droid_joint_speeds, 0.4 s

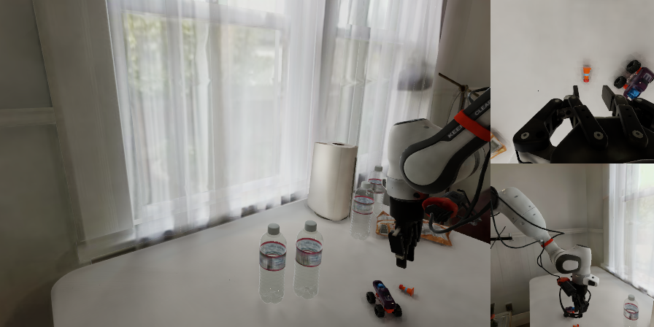R joints -7 6 1 -139 -3 138 -6, 452 -48 87, -13 -1 -99, -5 100 0, 40. Camera 183 643 526, 78 -56 -29, -59 -81 0

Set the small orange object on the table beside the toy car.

[0.00, 0.00, 0.00, 0.00, 0.00, 0.00, 0.00, 0.54]
